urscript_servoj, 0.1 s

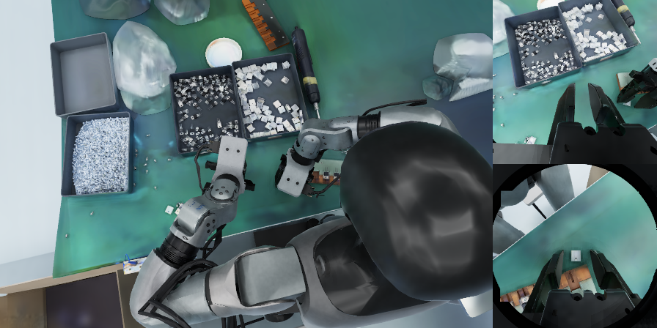R joints -80 -24 91 14 15 -1 57, 164 37 12, -41 31 -86, 59 81 0, 40. L joints -3 67 -2 -46 -85 48 33, 231 145 94, 64 -27 -72, -38 -93 0, 19. Camera 38 160 756, 26 -5 -96, -19 -98 0
servoj([-1.4001, -0.4132, 1.5967, 0.2530, 0.2593, -0.0228, 0.9951]) # right
rq_move(129) # right
servoj([-0.0474, 1.1642, -0.0333, -0.8097, -1.4845, 0.8462, 0.5757]) # left
rq_move(196) # left

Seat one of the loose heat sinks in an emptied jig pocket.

servoj([-1.3972, -0.4123, 1.6029, 0.2527, 0.2569, -0.0150, 0.9946]) # right
rq_move(127) # right
rq_move(198) # left
